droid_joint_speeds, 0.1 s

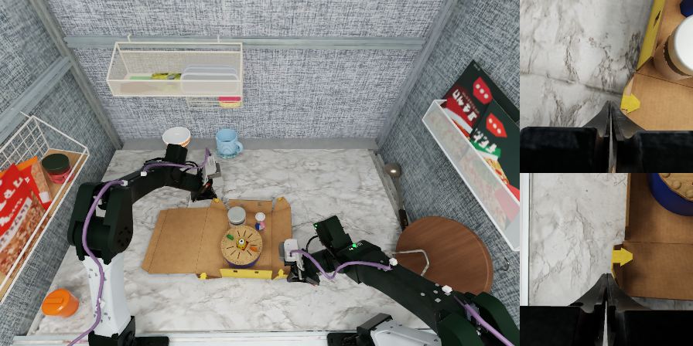R joints 25 70 30 -25 -47 -52, 164 -115 64, -3 79 -62, 100 0 -6, 0. L joints -10 123 89 -31 48 56, 451 126 66, 16 -78 -60, -98 -22 2, 0. Camera -76 -17 806, 65 -2 -76, -2 -100 1

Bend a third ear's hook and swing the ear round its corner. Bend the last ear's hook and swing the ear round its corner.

[0.01, -0.01, -0.01, 0.01, 0.01, 0.01, 1.00, 0.00, 0.00, -0.01, 0.01, 0.00, 0.00, 1.00]
